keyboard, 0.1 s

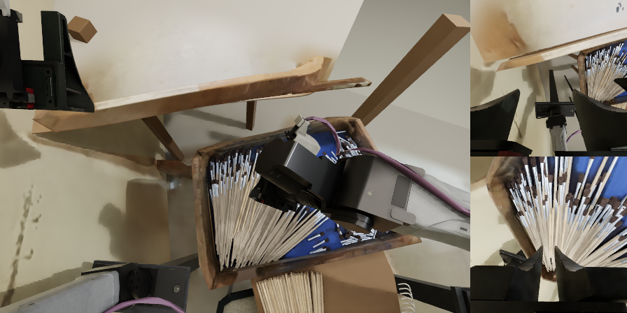R 35 488 92, -39 86 33, 85 47 -25, 19. L -257 258 180, 4 88 48, 100 0 -8, 87. Camera 577, -3 94 34, 100 3 0

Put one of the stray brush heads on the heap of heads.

R> d12 r3 w5 i1 l2
